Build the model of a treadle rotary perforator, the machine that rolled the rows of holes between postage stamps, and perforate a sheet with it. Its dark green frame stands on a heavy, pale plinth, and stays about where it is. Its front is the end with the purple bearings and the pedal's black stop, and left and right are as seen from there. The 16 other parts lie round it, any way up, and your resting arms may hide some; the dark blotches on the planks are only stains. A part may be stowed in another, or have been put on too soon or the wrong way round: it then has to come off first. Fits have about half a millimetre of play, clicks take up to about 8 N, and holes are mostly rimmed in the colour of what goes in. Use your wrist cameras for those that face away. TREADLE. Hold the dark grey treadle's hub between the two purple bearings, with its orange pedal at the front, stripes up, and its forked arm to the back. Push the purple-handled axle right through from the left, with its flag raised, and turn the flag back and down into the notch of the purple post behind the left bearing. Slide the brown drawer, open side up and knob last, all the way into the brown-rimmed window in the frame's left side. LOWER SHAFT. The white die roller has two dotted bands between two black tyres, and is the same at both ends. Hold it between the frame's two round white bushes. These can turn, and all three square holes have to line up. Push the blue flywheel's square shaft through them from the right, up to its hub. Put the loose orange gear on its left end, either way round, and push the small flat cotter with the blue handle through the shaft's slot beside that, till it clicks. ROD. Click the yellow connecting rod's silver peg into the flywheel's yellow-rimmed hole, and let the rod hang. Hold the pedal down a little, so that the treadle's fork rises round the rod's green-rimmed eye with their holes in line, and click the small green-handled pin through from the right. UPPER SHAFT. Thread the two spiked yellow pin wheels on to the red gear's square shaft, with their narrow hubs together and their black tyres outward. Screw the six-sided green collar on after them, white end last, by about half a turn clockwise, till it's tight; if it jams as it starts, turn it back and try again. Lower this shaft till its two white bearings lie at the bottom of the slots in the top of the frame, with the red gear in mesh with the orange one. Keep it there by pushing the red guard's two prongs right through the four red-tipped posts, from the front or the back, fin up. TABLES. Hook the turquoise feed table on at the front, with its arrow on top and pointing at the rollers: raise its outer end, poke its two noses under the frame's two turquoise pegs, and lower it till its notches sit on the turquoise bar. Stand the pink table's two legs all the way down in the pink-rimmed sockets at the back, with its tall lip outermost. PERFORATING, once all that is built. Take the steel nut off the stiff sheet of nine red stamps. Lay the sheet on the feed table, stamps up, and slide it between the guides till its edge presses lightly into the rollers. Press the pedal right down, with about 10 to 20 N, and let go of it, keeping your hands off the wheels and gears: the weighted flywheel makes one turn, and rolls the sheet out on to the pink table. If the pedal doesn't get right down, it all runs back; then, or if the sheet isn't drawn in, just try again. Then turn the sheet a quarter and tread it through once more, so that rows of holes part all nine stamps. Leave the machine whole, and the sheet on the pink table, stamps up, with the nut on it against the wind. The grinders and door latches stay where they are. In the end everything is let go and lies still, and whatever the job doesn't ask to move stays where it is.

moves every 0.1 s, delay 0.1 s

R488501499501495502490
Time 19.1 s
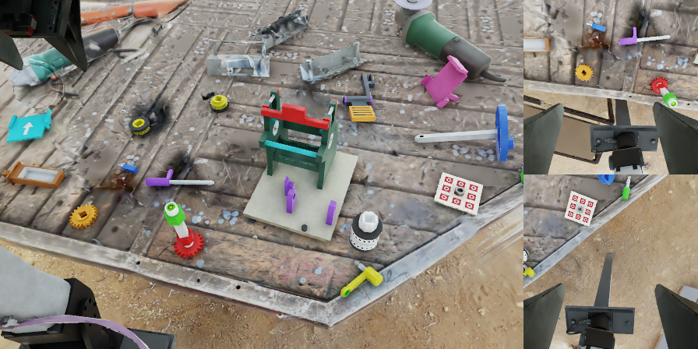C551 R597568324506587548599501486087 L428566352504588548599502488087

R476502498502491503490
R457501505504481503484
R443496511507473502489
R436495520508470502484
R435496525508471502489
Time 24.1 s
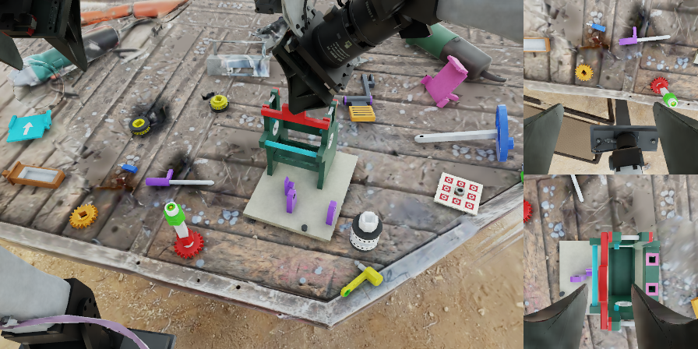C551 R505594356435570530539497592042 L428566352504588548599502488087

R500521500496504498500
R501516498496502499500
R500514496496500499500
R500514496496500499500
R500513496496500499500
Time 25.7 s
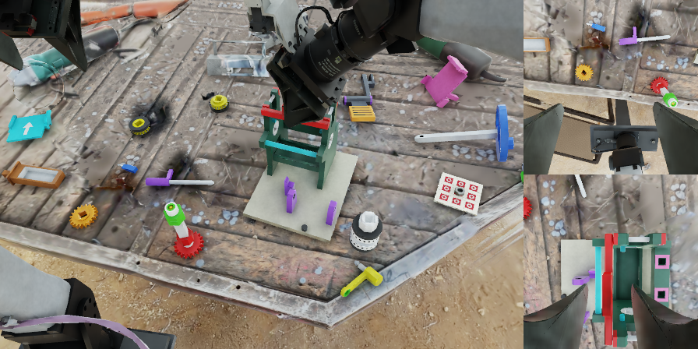C551 R504600355436572528539499592042 L428566352504588548599502488087

hold
R500500500500500500460
R500500500500500500460
R500499500500500500481
R500500501500501500493
R500500501500501500493
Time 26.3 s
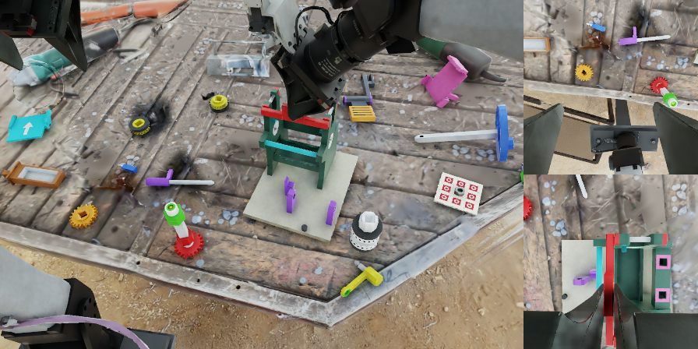C551 R504600355436572527539500592008 L428566352504588548599502488087

R500500501500500500493
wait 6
R500499500
hold
R500500499
hold
R499500499
R499500498
R499500498
R499500497
R499500497
R499500497
R498500495
R498500494
R497500492
R496500490
R495500487
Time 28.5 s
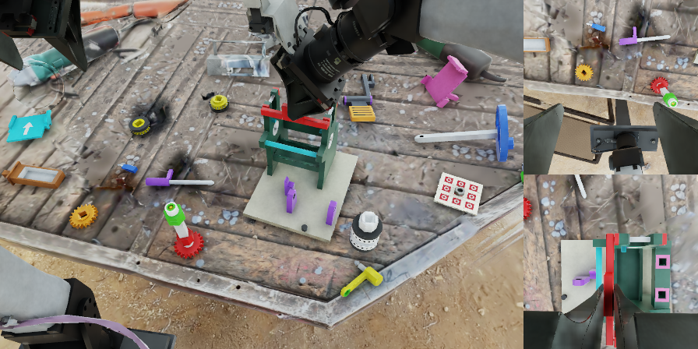C551 R504600355436572528540499592008 L428566352504588548599502488087

R494500485
R494500485
R493500482
R491500480
R500500500500500500493
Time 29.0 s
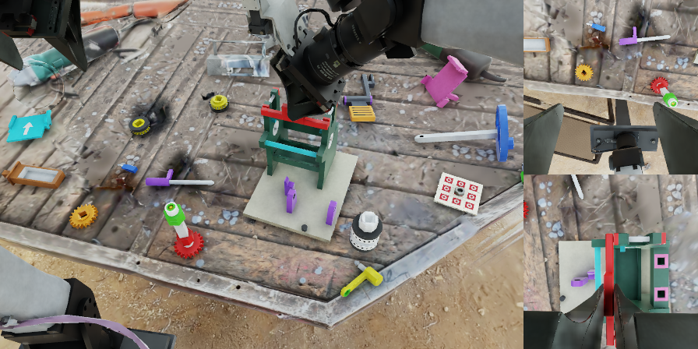C551 R504600355437571531541497591008 L428566352504588548599502488087

hold
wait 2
R497498499497498502493
R495495500495497504493
R493493501492496506493
R492493501494497507493
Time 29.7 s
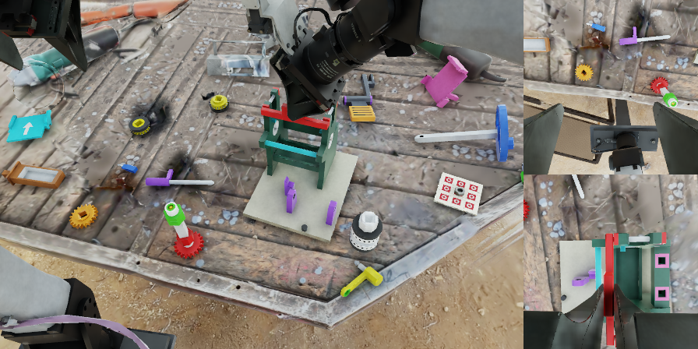C551 R504600355437572529541499591008 L428566352504588548599502488087

R492492498497497506493
R500500500500500500493
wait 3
R498499498500499501493
R496498495499498502493
R495497493499497502493
R493496490499497503493
R492495488498496504493
R490494486498495505493
R489493483497494505493
R487492481497493506493
R485491479497492507493
R484490477496492507493
R482489474496491508493
R481488473496490509493
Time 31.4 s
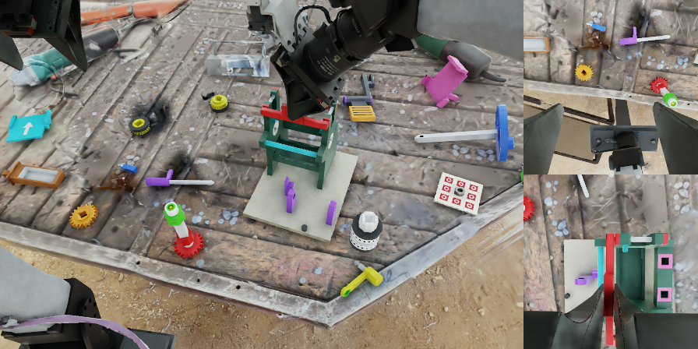C551 R504600354436572526540502592008 L428566352504588548599502488087

R480488472495490509493
R481488472495491509493
R480488472496491509493
R481489472496492507493
R483490474497494506493
